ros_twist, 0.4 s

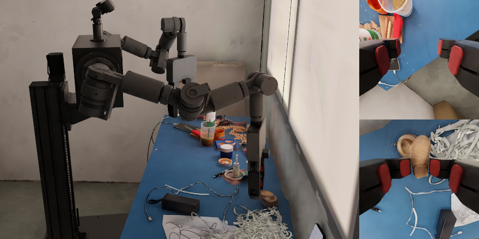R 577 -389 57, 6 -4 -100, -45 -89 1, 23. L 385 286 170, 0 0 -100, -81 -59 0, 106. Camera 76 -1767 884, 13 93 -34, 99 -14 0

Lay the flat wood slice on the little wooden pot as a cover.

right_twist: {linear: {x: 0.086, y: 0.030, z: -0.023}, angular: {x: -0.03, y: -0.08, z: 0.55}}
right_gripper: {position: 0.014}
left_twist: {linear: {x: 0.000, y: 0.000, z: 0.000}, angular: {x: 0.00, y: 0.00, z: 0.00}}
left_gripper: {position: 0.106}
